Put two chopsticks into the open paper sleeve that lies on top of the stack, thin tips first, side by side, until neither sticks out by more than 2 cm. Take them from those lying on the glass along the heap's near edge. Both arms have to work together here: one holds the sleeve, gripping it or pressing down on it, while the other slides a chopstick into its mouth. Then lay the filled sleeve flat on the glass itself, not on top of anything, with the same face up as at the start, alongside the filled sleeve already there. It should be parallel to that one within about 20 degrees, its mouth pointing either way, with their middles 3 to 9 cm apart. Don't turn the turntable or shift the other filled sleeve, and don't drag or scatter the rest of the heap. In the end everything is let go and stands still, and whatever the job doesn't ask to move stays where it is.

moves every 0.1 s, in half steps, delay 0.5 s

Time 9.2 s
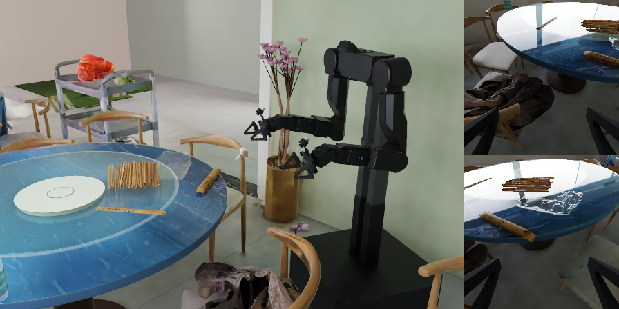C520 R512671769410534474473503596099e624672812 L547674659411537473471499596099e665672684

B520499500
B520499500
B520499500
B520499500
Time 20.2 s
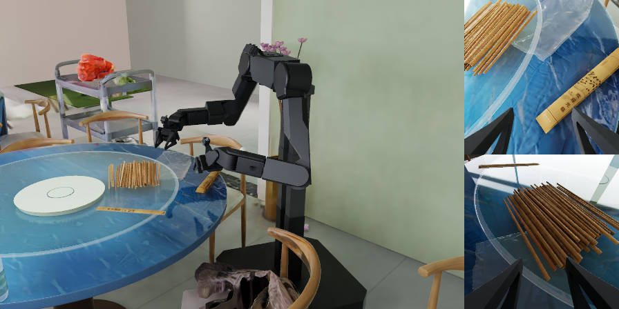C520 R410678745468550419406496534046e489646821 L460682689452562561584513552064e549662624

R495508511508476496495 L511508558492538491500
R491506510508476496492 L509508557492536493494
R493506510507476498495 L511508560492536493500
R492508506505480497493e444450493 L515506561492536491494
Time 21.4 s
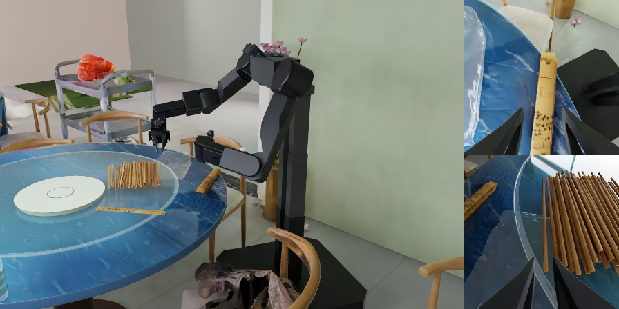C520 R408685748509557419401499488020e463630816 L470688723515576563597502474042e509657634

R496504501 L509520499
R498506499 L499518496
R499506497 L499516497
R499506497 L503516499e491490495
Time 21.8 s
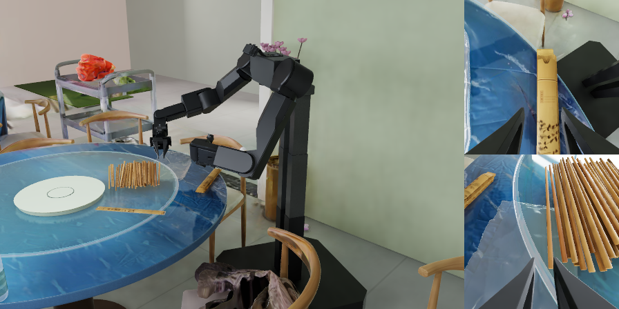C520 R410691747510558419401501488020e461629815 L469694725518576563596501472042e505656638

R499506497e488484498 L501512503e487488494
R499502496e488484498 L504510495496504501500
R503498499 L495502490
R499496504 L495500490
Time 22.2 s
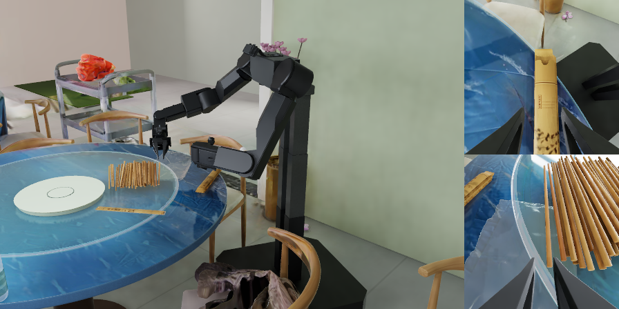C520 R410692747510558419401501489020e461629815 L469697725518577562596500472042e505656638

R497496503 L499502491
R497496501 L497502491
R497496503 L499502491
R497494501 L498502493
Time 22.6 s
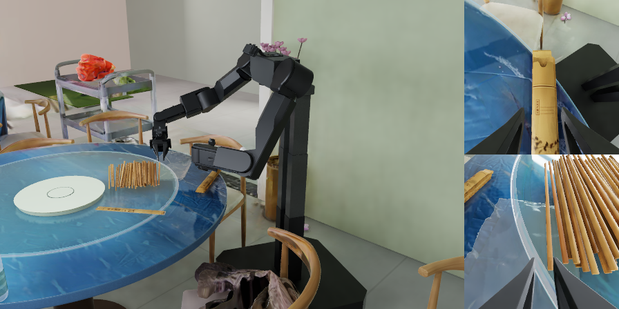C520 R410693746510558419401501488020e460628814 L471699727519576562596500471042e504655638

R499496502
hold
hold
hold
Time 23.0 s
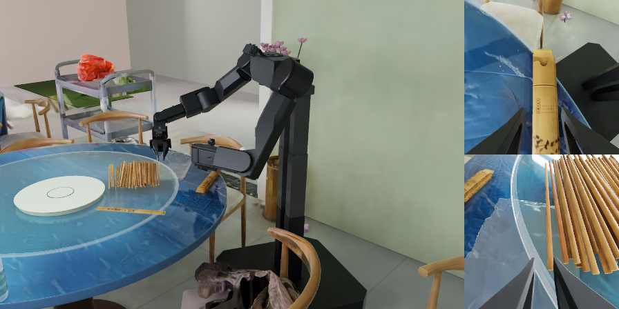C520 R410693746510558419401501488020e460628814 L470699726519576562596500471042e504655638

R501496498
R501496498
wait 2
R497506497 L498504493
R495512494 L497510491
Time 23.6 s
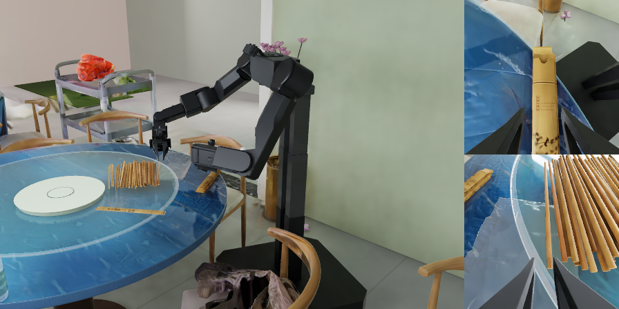C520 R410693746510558419401501488020e459627814 L470699726519577561596500471042e504655638

R495516496 L497508489
R500516494 L497506495
R503520490 L498506499e489488495
R502516492 L499504502e487486496
R502516492 L501506498
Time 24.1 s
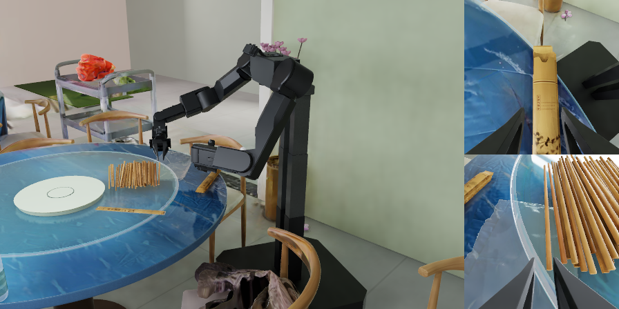C520 R409693747510558419401500488020e459627814 L470700725518577561596500471042e504655637

R500516492 L500510500
R502516492 L501508503
R502510492 L503502503
R502510492 L505496506
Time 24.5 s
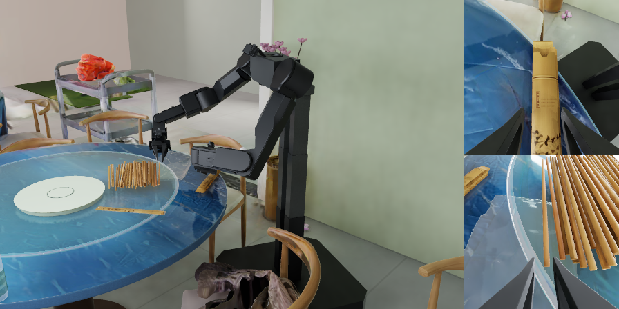C520 R409696747510558419401501489020e458628813 L470702724519577561596500470042e503654637

R502510492 L505496506
R504510493 L504496508
R504510495 L504496508
R504508495 L505496506
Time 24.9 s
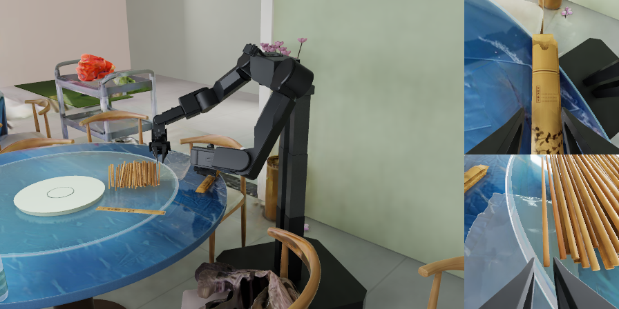C520 R409696746509557419401500489020e458628812 L469704723519577561596500471042e502653636

R504510495 L505498506
R504508495 L503496505
R506508495 L501496503
R506508495 L501496503
R506510495 L501496503
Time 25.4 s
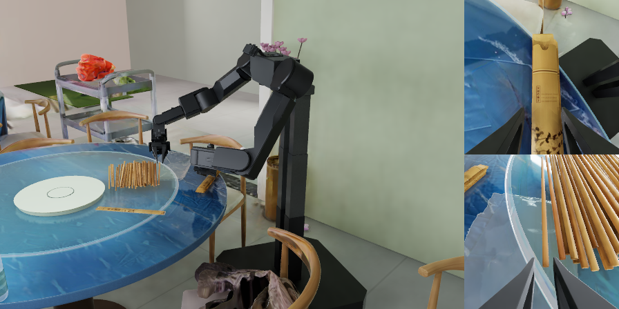C520 R408696746509557419401500489020e458628812 L469704724519577561596500471042e502653636

R506510495 L501496503
R506508495 L501498503
R506508495
R504508495
R504508495
R506510495
R504508495
R504508495
R506508495
R506510495
R504508495
R506508495
R504504495
R504498495
R504492495
R504486495
R504486493
R504486487
R505498489
R509506492
R509508499
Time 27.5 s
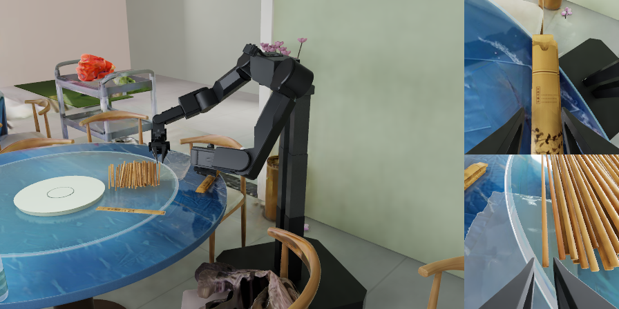C520 R408696746510560420401501488020e458628812 L469704724519577561596500471042e502653636

R509510499
R509510499
R509510499
R510510501
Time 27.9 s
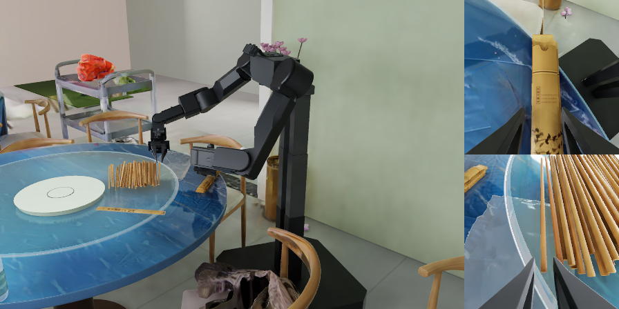C520 R408695745509559419401500488020e458628812 L469704724519577561596500471042e502653636

R510510501
R508506500
hold
hold
hold
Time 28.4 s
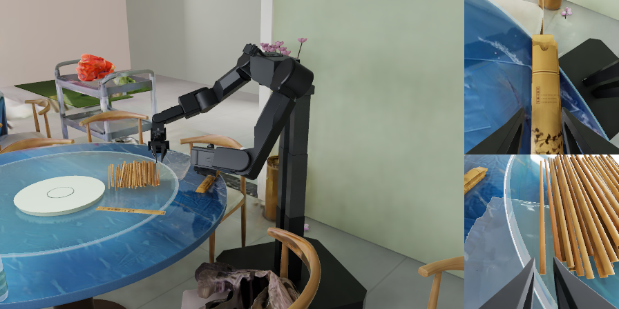C520 R408695745509558419401499488020e458628812 L469704724519577561596500471042e502653636

R500498500500500500480
R500498500500500500480
R500498500500500500493
R498498499500500500495
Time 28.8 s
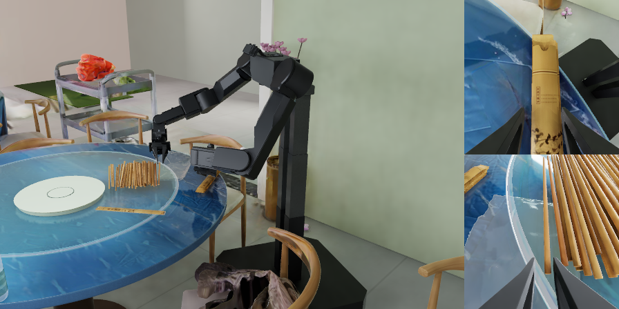C520 R409696745510558419401500488020e458629812 L469704724519577561596500471042e502653636

R498498499500500500495
R498498499500500500495
R498478499 L500498500500500500480
R499458502 L500498500500500500480
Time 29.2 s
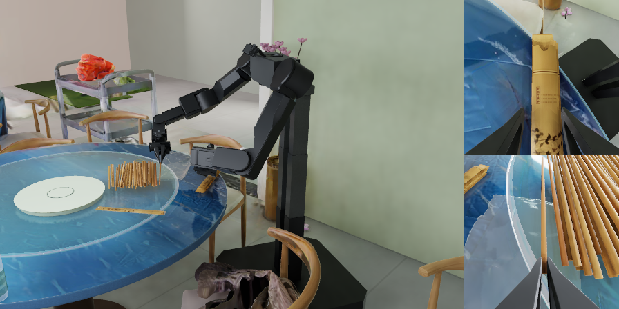C520 R409696745510559420401500488006e458629812 L469704724519577561596500471042e502653636

R512440502 L500470500500500500490
R523434507 L500442500500500500495
R547440517 L484432478501498504495
R562442515 L469434453500494506495
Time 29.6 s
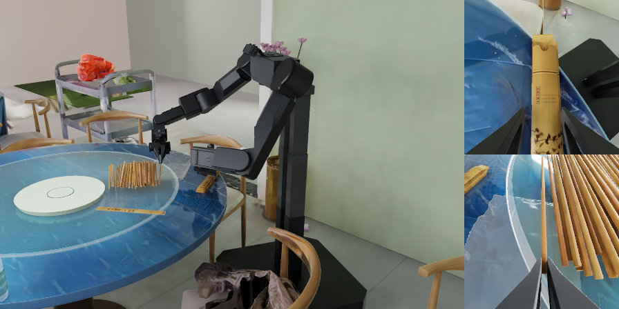C520 R409696745510559420401501488006e459629813 L469704724519577561596500471032e502653636

R563460511e541472557 L448458419496486507505
R551474505e527470542 L443476413496484507500
R550482501 L452488420497486503500
R541490496 L465488443499490504500
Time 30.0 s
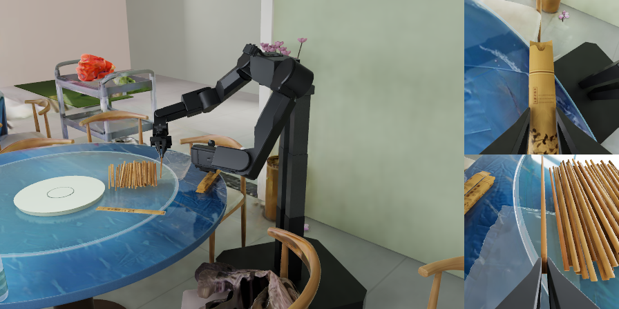C520 R413686745510559420401502489006e463628818 L472696725522575562595497470028e503652634

R528494498 L458488439497488503500
R509490499 L455492428497486501500
R506490500 L446492410497482503500
R506490500 L454494427495486503500
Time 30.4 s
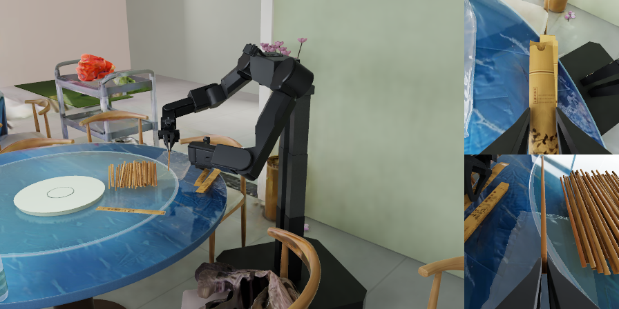C520 R422681747508558419401500490006e470625826 L465692713515576563598498479028e503649627

R506490500 L459494431495488503500e495464463
R506490500 L455492429497486501500e495462463
R504494501 L449496407491484501500
R503496499 L462500426494486500500
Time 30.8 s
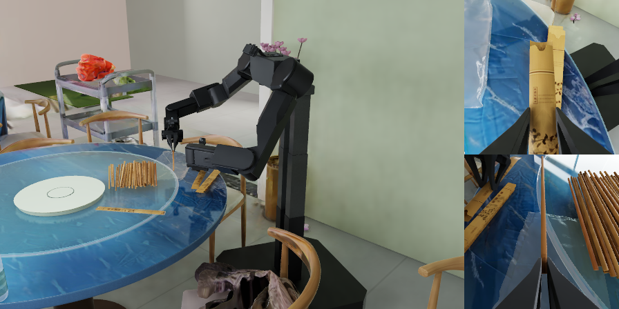C520 R425682747510558419401500488006e472625828 L459691703510575565599499486028e505646621

L460494433495486503500
R501496498 L455490428497486503500
R500496500 L447488408495482503500
L457490422496484501500e495460469
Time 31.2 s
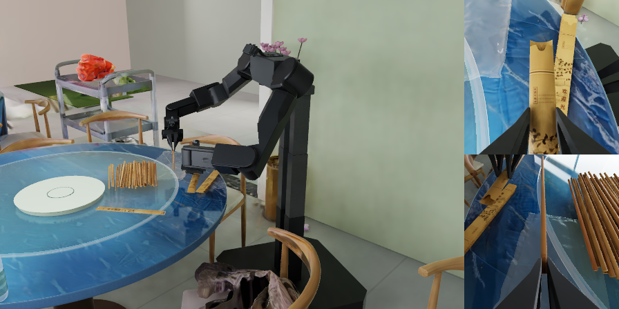C520 R425681747510558419401500488006e472625828 L454691692506576565600499493028e505642616

L459490429496486501500e492460470
L461494429493490502500
L462494427495488503500
L466492433496486501500
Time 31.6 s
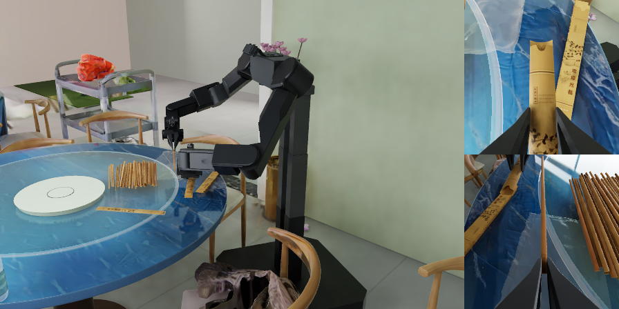C520 R425681747510558419401500488006e472624828 L448691682501576565600499500028e506639612

L472490443496488501500
L470482455497492501500e489464482
L472478462497496503500e484462483
L477480459493498502500
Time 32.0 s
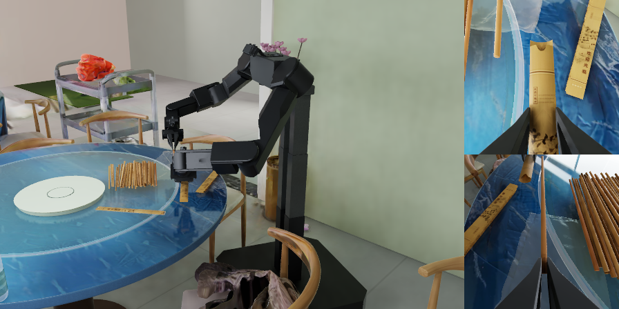C520 R425681747510558419401500488006e472624828 L443690673496576565600499506028e505634608

L482482465496496501500
L483486467496496501500
L482484469
L480482469
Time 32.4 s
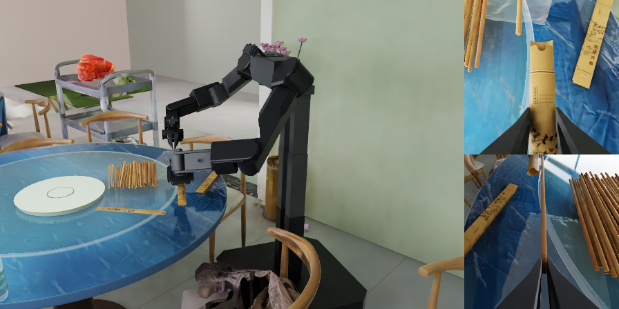C520 R425681747510558419401500488006e472624828 L440689668494576565600499510028e505632607

L482484469e490466484
L485488474e492470485
L491492474494496500500
L492490479
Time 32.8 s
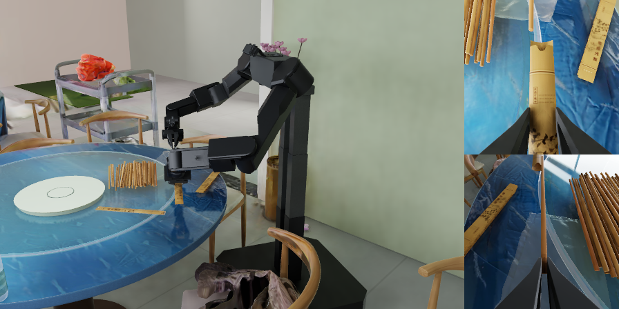C520 R425681747510558419401500488006e472624828 L438688666493576565599500511028e503629606

L494492479
L494492479
L492492485
L492492491
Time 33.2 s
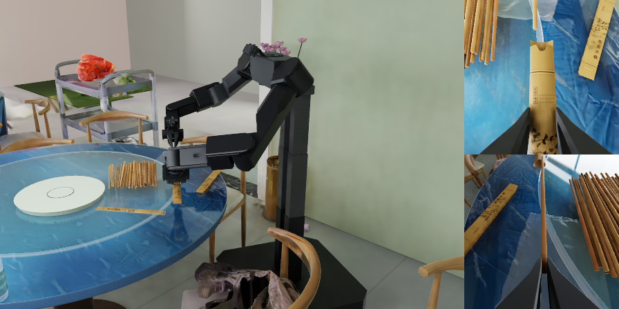C520 R425681747510558419401500488006e472624828 L437686664494576564599499510028e501626605

L497496497
hold
hold
L501496504
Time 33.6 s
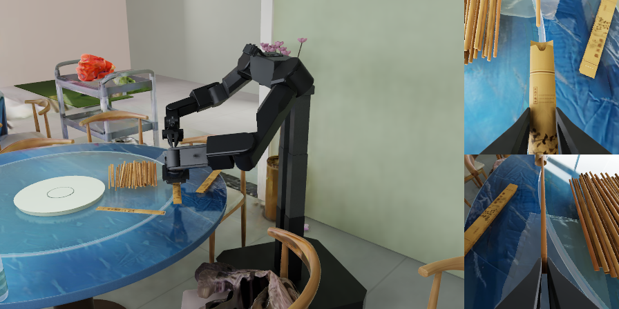C520 R425681747510558419401500488006e472624828 L436686662493577563599500512028e502626604

L499492510
L500492513
L499492516
L500490521
L499488523
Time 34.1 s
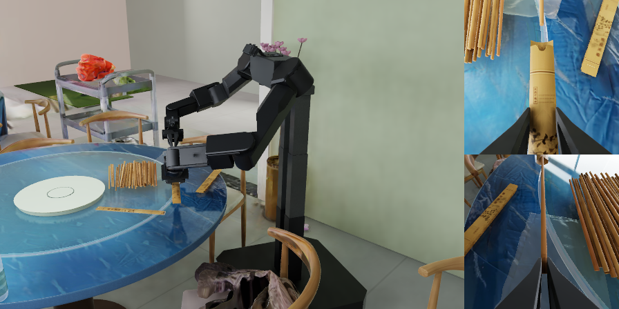C520 R425681747510558419401500488006e472624828 L436686662493577563599500512028e502625604

L500482521
L500478521
L500478521503504505500e493484496
L500478519503504503500e493482496
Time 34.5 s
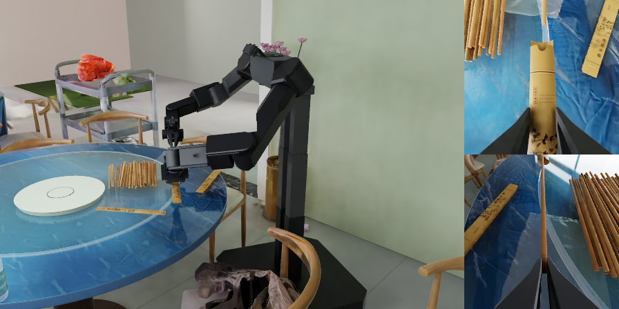C520 R425681747510558419401500488006e472624828 L435686662492578562599499514028e502625604

L506480514
L501484511
L503488516
L502490520
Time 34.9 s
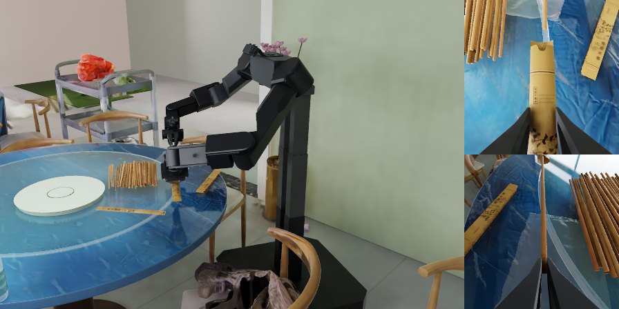C520 R425681747510558419401500488006e472624828 L435684664491577563599499515028e501624604

L501490523
L501490530
L503490532
L503490532501506503500
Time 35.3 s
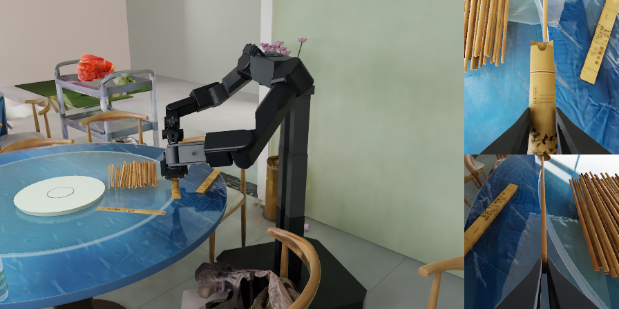C520 R425681747510558419401500488006e472624828 L435682665492577563599499514028e500623604

L502492534503506503500
L501492538503506503500
L502492534
L503492537504506501500
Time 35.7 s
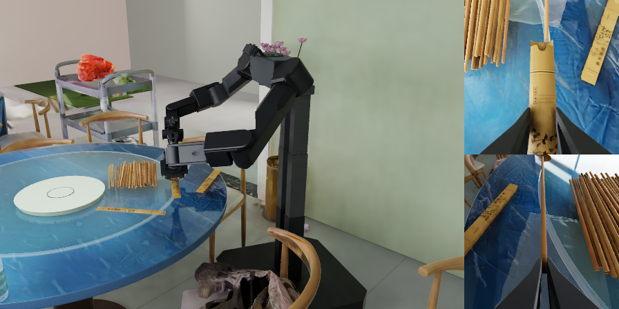C520 R425681747510558419401500488006e472624828 L434682665492578562599499515028e500623604

L503494537
L504494533
L506494527
L506494521
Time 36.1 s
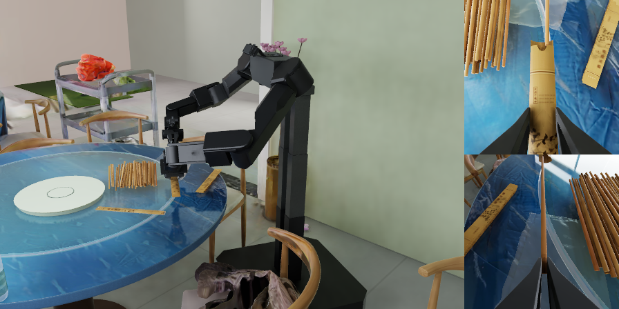C520 R425681747510558419401500488006e472624828 L434682668491578562599499514028e499623605

L506496521
L506494521
L505496518
L503496511
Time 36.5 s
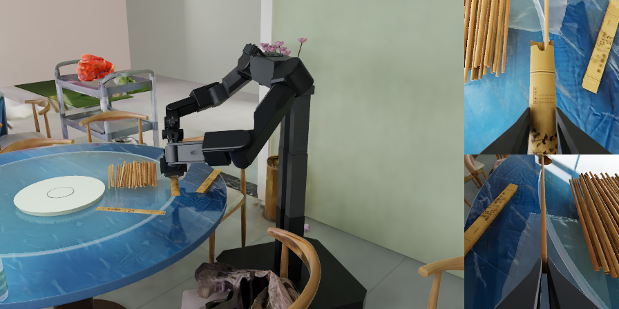C520 R425681747510558419401500488006e472624828 L434682669492578563599499514028e498624605

L503498505
hold
hold
hold
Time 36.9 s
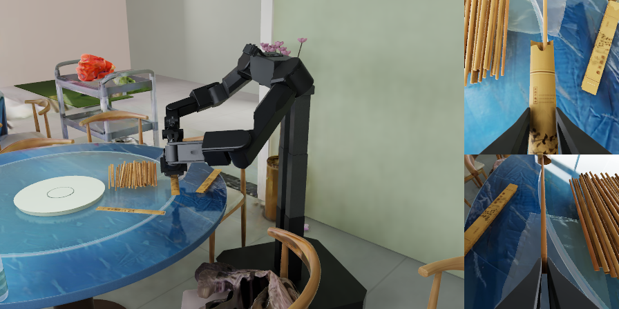C520 R425681747510558419401500488006e472624828 L434681671492577563599500512028e498624606

hold
R505494470
R510490442502498501495
R519488420
R518486407497494501495
R515484425496496501495
R512486428
